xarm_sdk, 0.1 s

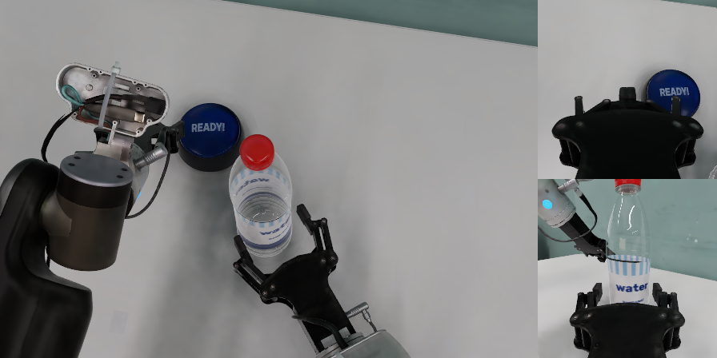R 504 30 84, 84 54 0, 54 -84 -1, 70. L 621 189 89, 70 4 -71, 7 -100 1, 0. Camera 252 11 820, 39 4 -92, 9 -100 -1
right.set_servo_cartesian([504.2, 30.5, 83.5, -57.0, -89.6, -90.1])
right.set_gripper_position(850)
left.set_servo_cartesian([621.2, 188.9, 88.8, 179.1, -44.5, 4.5])
left.set_gripper_position(0)

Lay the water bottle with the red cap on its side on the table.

right.set_servo_cartesian([517.5, 38.3, 82.8, -92.8, -89.7, -54.3])
left.set_servo_cartesian([621.2, 188.9, 88.8, 179.2, -44.5, 4.5])
